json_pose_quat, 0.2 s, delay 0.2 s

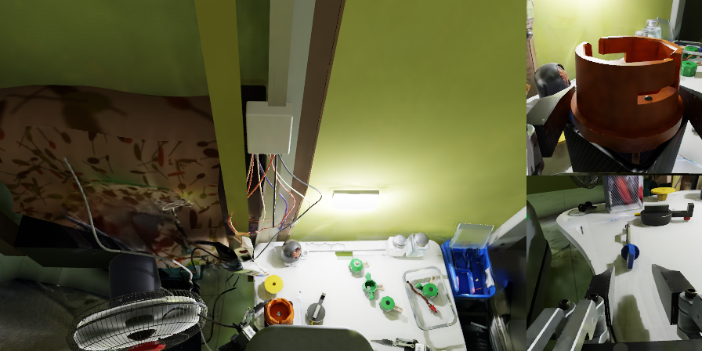R 195 -256 23, 25 94 -24, 97 -26 1, 34. L 269 9 110, 67 -74 -8, -74 -67 0, 82. Camera 15 54 1300, 49 1 -87, 2 -100 0
{"right": {"position": [0.195, -0.256, 0.023], "rotation": [0.372, -0.625, -0.482, -0.489], "gripper": 0.034}, "left": {"position": [0.269, 0.009, 0.110], "rotation": [0.275, 0.673, -0.298, 0.619], "gripper": 0.082}}

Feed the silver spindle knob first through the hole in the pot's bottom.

{"right": {"position": [0.200, -0.237, 0.018], "rotation": [0.372, -0.624, -0.481, -0.490]}, "left": {"gripper": 0.041}}
